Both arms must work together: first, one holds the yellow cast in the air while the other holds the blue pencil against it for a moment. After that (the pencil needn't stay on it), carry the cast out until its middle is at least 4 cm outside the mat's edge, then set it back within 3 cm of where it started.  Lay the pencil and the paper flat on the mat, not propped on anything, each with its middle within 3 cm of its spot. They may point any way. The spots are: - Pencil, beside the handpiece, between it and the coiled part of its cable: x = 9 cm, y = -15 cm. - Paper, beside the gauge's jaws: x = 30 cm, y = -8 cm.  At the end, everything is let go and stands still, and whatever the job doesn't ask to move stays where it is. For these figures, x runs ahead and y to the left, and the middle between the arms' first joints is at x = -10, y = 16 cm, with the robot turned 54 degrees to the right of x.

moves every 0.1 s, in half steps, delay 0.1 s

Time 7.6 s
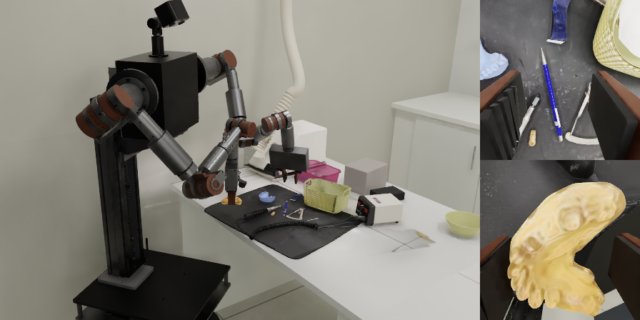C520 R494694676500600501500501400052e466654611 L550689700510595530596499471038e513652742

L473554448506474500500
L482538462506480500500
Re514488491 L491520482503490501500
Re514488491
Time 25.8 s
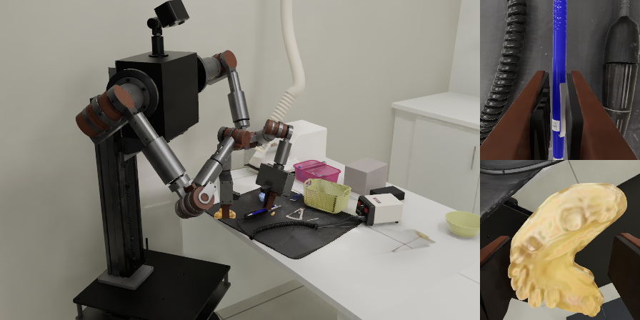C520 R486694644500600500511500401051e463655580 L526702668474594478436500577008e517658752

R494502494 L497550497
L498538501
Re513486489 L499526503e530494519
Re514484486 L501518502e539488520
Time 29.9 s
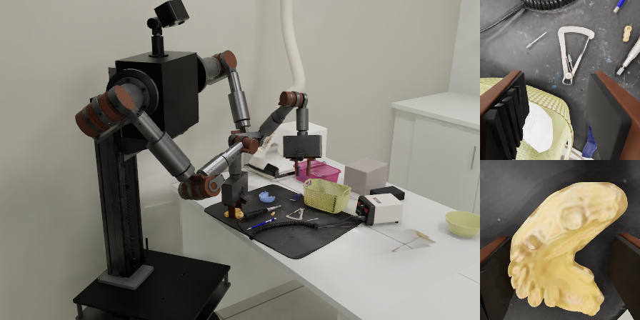C520 R497712682500600500458500409051e462656615 L563678704501594466404510527034e513661756

L478540648512474515500e438522499
L469534615509480514500e451516500
L477520566505488509500e470510500
L490508525501494504500e487504500
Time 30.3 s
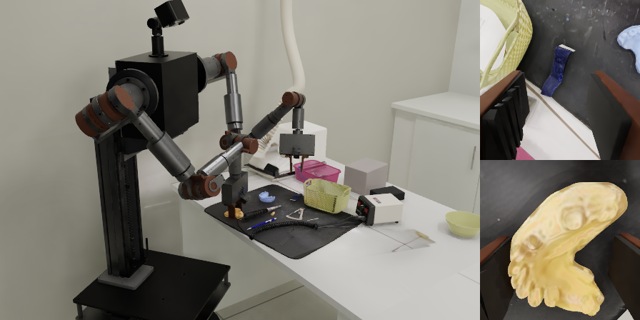C520 R497712682500600500458500409051e462656615 L558686729496596473401499513034e503665756

hold
hold
hold
hold
R500500500500500500521 L503528497497498499538
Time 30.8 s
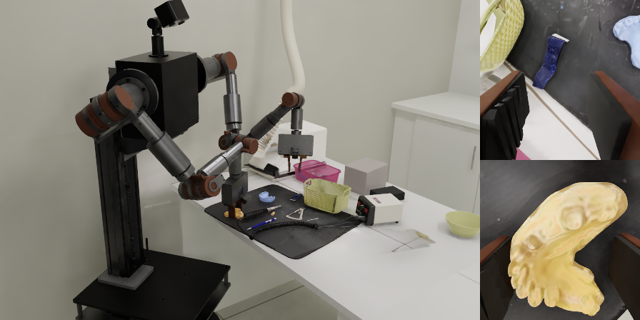C520 R497712682500600500458500409051e462656615 L557686729496596473401499512034e501666758

R500500500500500500521 L507558495494496500538
R499500498500500500514 L503580497492496503518e473536563
L503588497492494501500e476538575
R500474500 L501574504
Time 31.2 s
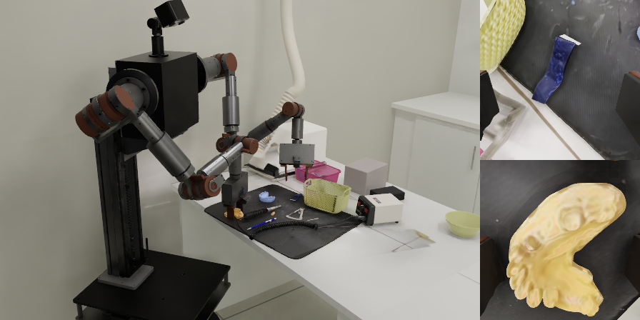C520 R497712682500600500458500409071e463655614 L560700728498594467400501507072e497670765

R500446500 L499552503498498501500
R492438473e523486475 L500538500e501516551
R483440447e519494451 L498534501e508516559
R486460441 L499520504
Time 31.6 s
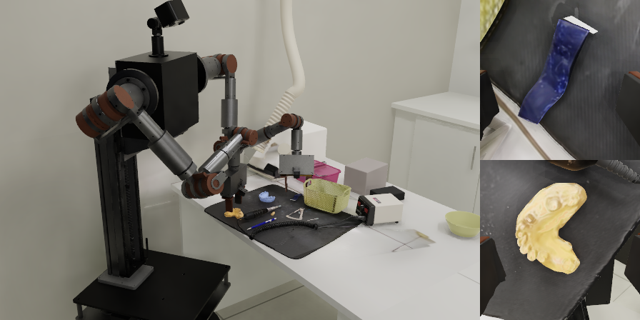C520 R494700676499600500459500409071e465654611 L560709728498594466400501506072e495674774

R486476450 L499506503
R492490473 Le512504521
R499498492 Le512502521
hold
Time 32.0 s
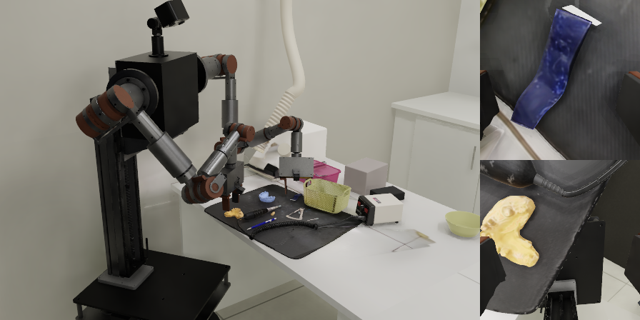C520 R493697670500600500459500409071e466655604 L560710728498594466400500507072e496675778

hold
hold
hold
L500502500
L500504500
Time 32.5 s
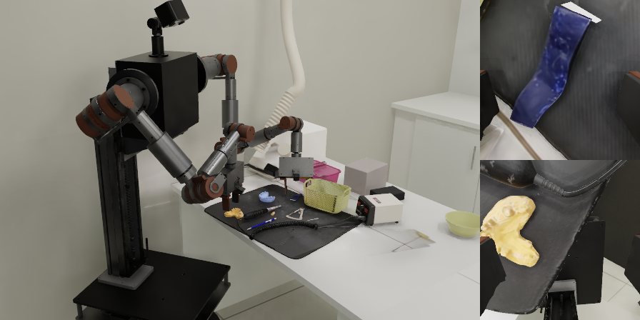C520 R493697670500600500459500409071e466655604 L560710728498594466400500507072e496675780

L500504500e514502527
L500504500e517504534
L501504502
L500504500
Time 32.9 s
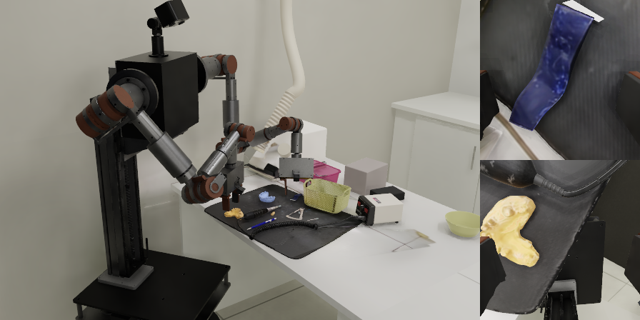C520 R493697670500600500459500409071e466655604 L560711728498594466400500507072e498676783

L500506500
L500506500e513502525
L498504501e515502529
L500500500
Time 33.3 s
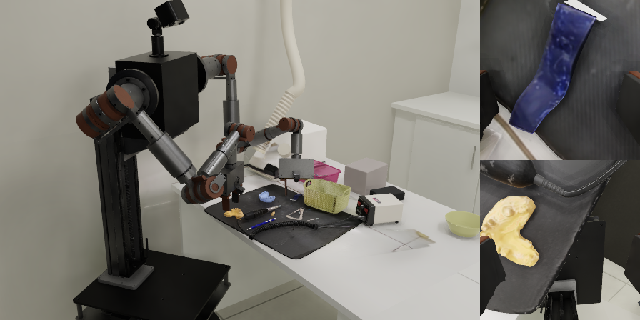C520 R493697670500600500459500409071e466655604 L560712728498594465400501506072e499676786

L500500500
L499500503
L499498503
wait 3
L500500500500500500495
L500500500500500500495
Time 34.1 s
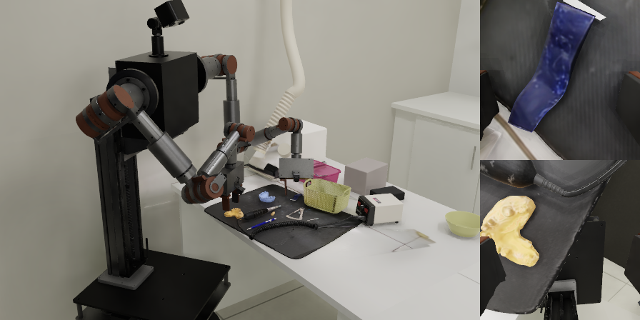C520 R493697670500600500459500409071e466655604 L560712728498594466400501507070e500676787

L500500500500500500495
L500500500500500500495
L500500500500500500495
L500500500500500500495
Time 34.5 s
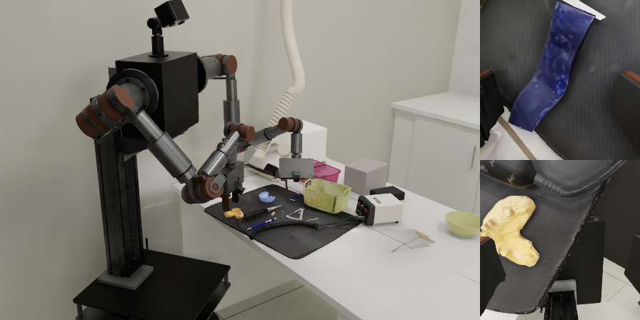C520 R493697670500600500459500409071e466655604 L560712728498594466400501507065e500676787

L500500500500500500495
L500500500500500500495
L500500500500500500495
L500500500500500500495
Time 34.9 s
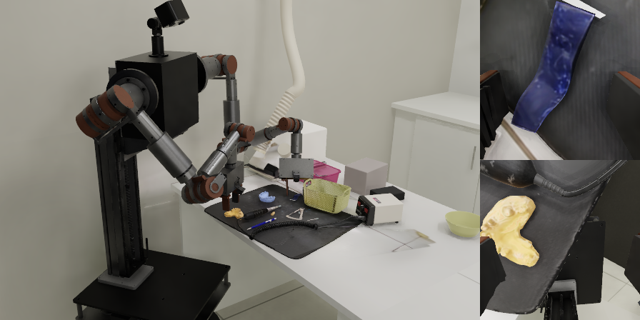C520 R493697670500600500459500409071e466655604 L560712728498594466400501507059e500676787

L500500500500500500495
L500500500500500500495
L500500500500500500495
L500500500500500500495
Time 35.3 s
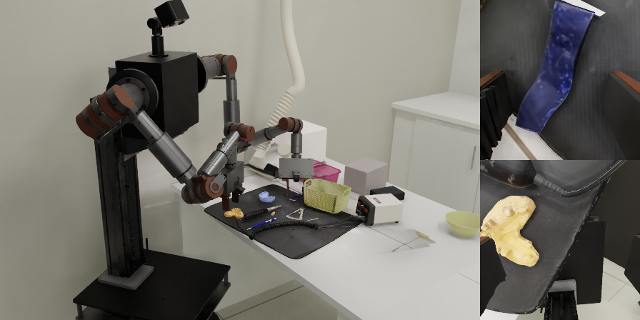C520 R493697670500600500459500409071e466655604 L560712728498594466400501507053e500676787

L500500500500500500495
L500500500500500500495
L500500500500500500495
L500500500500500500495
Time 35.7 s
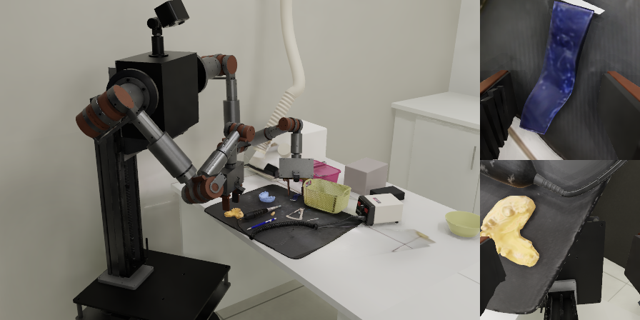C520 R493697670500600500459500409071e466655604 L560712728498594466400501507047e500676787

L500500500500500500495
L500500500500500500495
L500500500500500500495
L500500500500500500495
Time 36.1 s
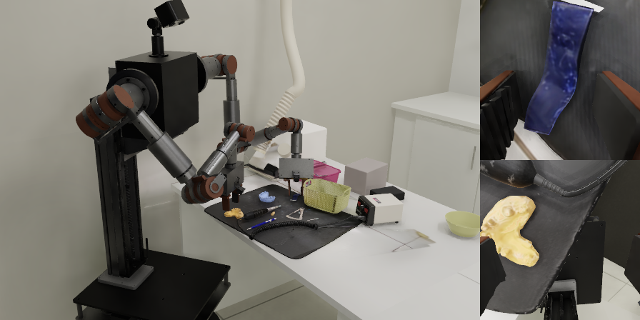C520 R493697670500600500459500409071e466655604 L560712728498594466400501507041e500676787

L500500500500500500495
L500500500500500500495
L500500500500500500495
L500500500500500500495
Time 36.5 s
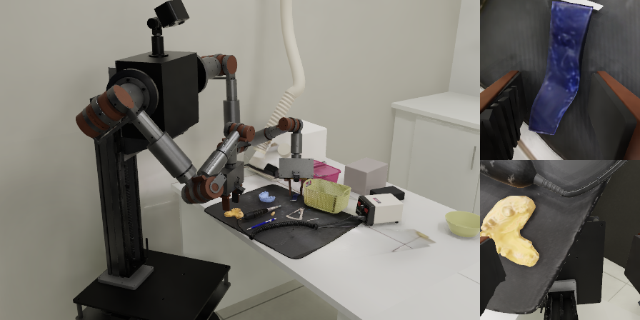C520 R493697670500600500459500409071e466655604 L560712728498594466400501507036e500676787

L499500498500500500495
L500500500500500500495
L500500500500500500495
L500500500500500500495
